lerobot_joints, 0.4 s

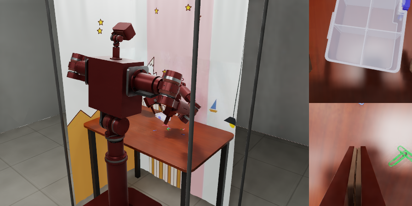R joints 158 -97 26 61 74 -95 141, 379 -78 72, -31 25 -92, 94 21 -26, 0. L joints 17 102 -70 -24 -44 80 83, 571 149 43, 1 -53 -85, -98 15 -10, 74. Camera -1024 -1142 861, 72 60 -34, 64 -77 0
{"right_j1.pos": 157.6, "right_j2.pos": -96.8, "right_j3.pos": 25.6, "right_j4.pos": 61.1, "right_j5.pos": 74.3, "right_j6.pos": -95.2, "right_j7.pos": 141.1, "right_grip.pos": 0, "left_j1.pos": 17.3, "left_j2.pos": 102.4, "left_j3.pos": -69.6, "left_j4.pos": -23.5, "left_j5.pos": -44.1, "left_j6.pos": 79.7, "left_j7.pos": 83.2, "left_grip.pos": 100}

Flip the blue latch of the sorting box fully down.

{"right_j1.pos": 153.0, "right_j2.pos": -103.0, "right_j3.pos": 18.4, "right_j4.pos": 67.2, "right_j5.pos": 45.3, "right_j6.pos": -77.8, "right_j7.pos": 151.3, "right_grip.pos": 0, "left_j1.pos": 16.9, "left_j2.pos": 102.9, "left_j3.pos": -69.9, "left_j4.pos": -20.3, "left_j5.pos": -44.2, "left_j6.pos": 77.8, "left_j7.pos": 84.9, "left_grip.pos": 100}
